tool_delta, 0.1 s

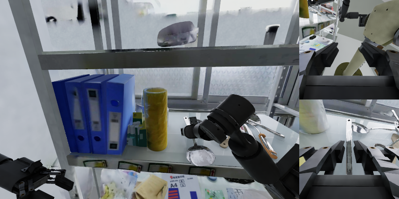R 188 342 530, 16 53 83, 99 -14 -10, 22. L -263 366 263, 94 19 -27, -19 -36 -91, 54. Base. Camera 403, -1 32 95, 100 2 0

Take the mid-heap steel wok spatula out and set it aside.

R484481498499499497478 L500500500500500500501 B500500501
